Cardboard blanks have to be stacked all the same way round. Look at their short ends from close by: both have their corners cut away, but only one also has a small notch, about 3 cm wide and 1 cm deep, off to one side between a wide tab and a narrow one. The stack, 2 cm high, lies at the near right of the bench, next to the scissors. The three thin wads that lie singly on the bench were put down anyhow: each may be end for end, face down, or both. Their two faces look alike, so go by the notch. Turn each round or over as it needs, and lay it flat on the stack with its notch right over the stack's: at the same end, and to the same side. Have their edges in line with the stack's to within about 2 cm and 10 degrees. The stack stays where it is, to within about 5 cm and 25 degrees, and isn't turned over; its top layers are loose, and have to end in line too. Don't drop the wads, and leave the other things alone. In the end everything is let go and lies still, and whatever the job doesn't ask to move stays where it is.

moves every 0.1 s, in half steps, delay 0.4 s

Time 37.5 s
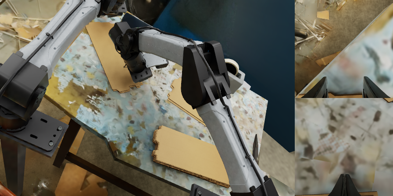C552 R574682387553581525539502408002 L531679444487595527592502539040

R489430518505498507500
R489430518505498507500
R487430520505498507500
R488432522507498505500
R491446520507498503500
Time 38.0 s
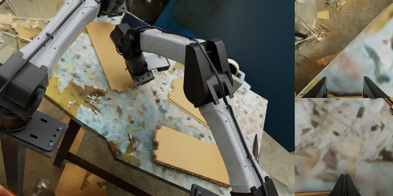C552 R575682382553583518539495408002 L531679444487595527592502539040

R495466515
R497484509
R499496506
R499498504
R499498504
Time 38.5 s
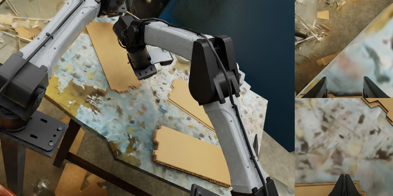C552 R574674384550584520540497408002 L531679444487595527592502539040

R499500504
hold
hold
hold
R502504500
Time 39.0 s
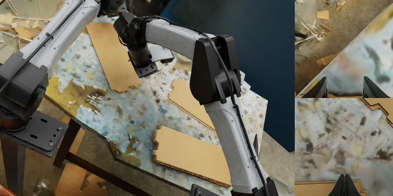C552 R574673384550584520540498408002 L531679444487595527592502539040

R502504500
R493506483502486486500 L497502496500498500500
R484508468501470473500 L493504493500494500500
R476510441502448453505 L491508493500494500500
R455502427504430440505 L496502501504494497500
R442486425511420435507 L502496510508494497500
R442476433515416434506 L504500511508496497500
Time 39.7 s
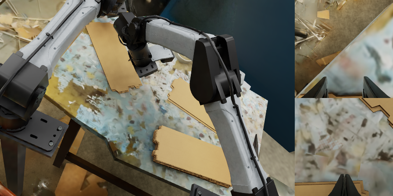C552 R574673384552583521542497409002 L530680443486596526592502539040

R446470436519416434508 L504502511506496497500
R448468436521416433505 L502504510506496499500
R445468428521418431508 L501508508
R438466422519418432506 L503512506
R430466411516418430509 L501514504
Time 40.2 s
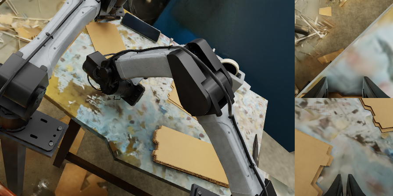C552 R567676365564561547573472438010 L530682441486596525592503540040

R428464401514420431506 L498516502
R427470393508422432510 L496516503
R425476387505424434507 L496516501
R432494388497424434510 L496516499
R438512391491426435507 L496516499
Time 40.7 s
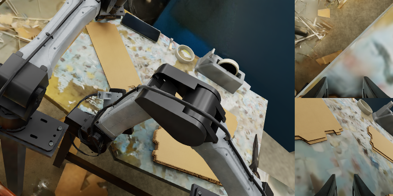C552 R557673345547531583575437481022 L530682442486595526592502540040

R448536401486428433511 L496516499
R456558408484428432508 L496516499
R474572423483436436515 L496514499
R493580434485442440511 L495514497
R497556460489460459506 L495514497
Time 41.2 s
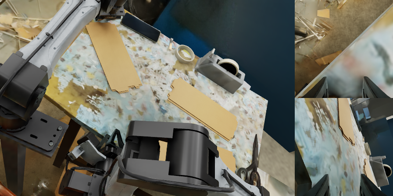C552 R546673321509521597538409516038 L530682443487595527591501541040

R496534478492476479500 L495514495
R498520490493486493500 L497512494
R503516493493492497500 L497512496
R509518492494494499500 L497512496
R513518494496496499500 L497512496
